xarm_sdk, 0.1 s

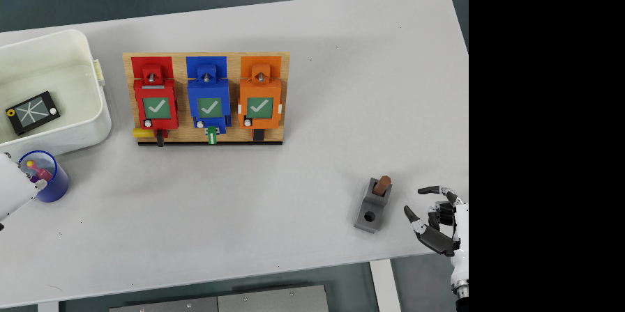R 362 -326 118, 70 70 14, 70 -71 1, 33, tips -65 120 176, -73 173 192, -67 123 143, -86 121 132, -107 126 124. L 379 314 188, 0 0 -100, 70 -71 0, 77, tips 28 94 190, 29 201 196, 40 128 150, 61 130 141, 81 136 135. Camera 92 -1 1117, 35 -3 -94, -8 -100 0
right.set_servo_cartesian([362.3, -326.1, 118.2, 3.1, -81.8, -138.5])
right.set_gripper_position(314)
right.move_thumb(-64.6, 119.5, 175.7)
right.move_index(-73.1, 172.8, 191.9)
right.move_middle(-66.6, 123.1, 143.3)
right.move_ring(-86.4, 121.3, 132.4)
right.move_little(-107.1, 125.8, 123.9)
left.set_servo_cartesian([379.2, 314.0, 188.0, -179.8, -0.1, 44.6])
left.set_gripper_position(711)
left.move_thumb(28.5, 94.3, 189.7)
left.move_index(29.3, 200.8, 195.7)
left.move_middle(39.8, 128.2, 149.8)
left.move_ring(60.6, 130.3, 141.1)
left.move_little(81.5, 135.6, 134.7)

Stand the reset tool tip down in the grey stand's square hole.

finish()
